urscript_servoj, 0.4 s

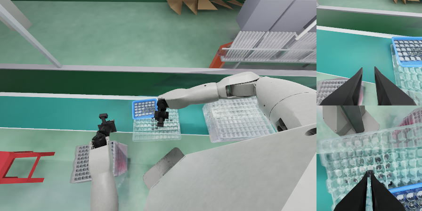R joints -34 -48 77 91 20 7 64, 385 -169 71, -26 24 -94, 70 72 -1, 8. L joints 1 19 -20 -90 8 34 15, 592 118 143, 65 -39 -65, -52 -86 0, 29. Torso joints -158. Base. Head -38 63. Camera 185 10 900, 35 -27 -89, -62 -78 -1
servoj([-0.5940, -0.8454, 1.3367, 1.5854, 0.3497, 0.1293, 1.1094]) # right
rq_move(232) # right
servoj([0.0189, 0.3283, -0.3452, -1.5733, 0.1434, 0.5967, 0.2594]) # left
rq_move(174) # left
set_torso([-0.158])
set_base([0.000, 0.000, 0.0000])
set_head([-0.6604, 1.1014])

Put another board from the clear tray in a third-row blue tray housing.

servoj([-0.6704, -0.8216, 1.3037, 1.5548, 0.3165, 0.1743, 1.1933]) # right
rq_move(255) # right
rq_move(170) # left
set_base([0.000, 0.000, -0.0006])
set_head([-0.6604, 1.1029])
